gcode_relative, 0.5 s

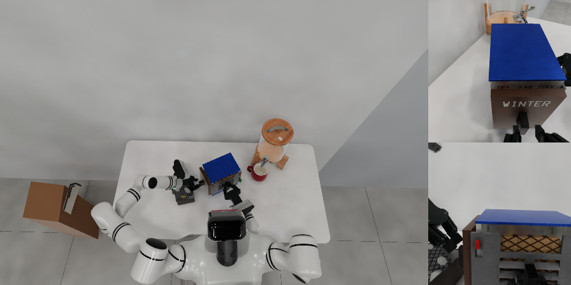R 379 -39 116, 88 39 -26, 41 -91 1, 25. L 390 119 143, 26 -59 -77, -91 -41 1, 28. Camera -93 44 1396, 50 -1 -87, -3 -100 0

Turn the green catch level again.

T1 G91 G1 X-23.9 Y-12.4 Z8.2 A-0.1 B-0.1 C0.0 S28.3
T2 G91 G1 X0.0 Y0.0 Z0.0 A0.0 B0.0 C0.0 S28.0
